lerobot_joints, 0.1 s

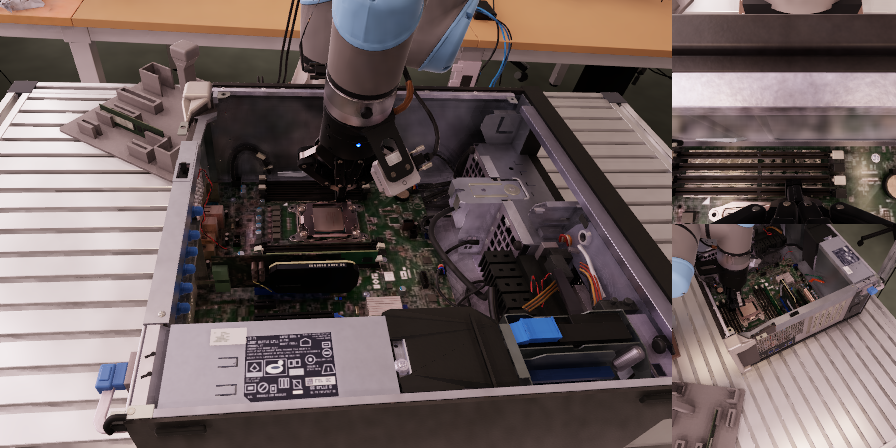R joints 65 -99 143 -122 -96 -24, 274 -10 41, -25 -1 -97, -1 100 0, 0. Camera 766 -97 483, -69 12 -71, 9 99 8
{"j1.pos": 65.3, "j2.pos": -99.0, "j3.pos": 143.4, "j4.pos": -121.9, "j5.pos": -96.5, "j6.pos": -24.2, "grip.pos": 0}

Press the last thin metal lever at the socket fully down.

{"j1.pos": 65.3, "j2.pos": -98.9, "j3.pos": 143.4, "j4.pos": -122.0, "j5.pos": -96.4, "j6.pos": -24.2, "grip.pos": 23}
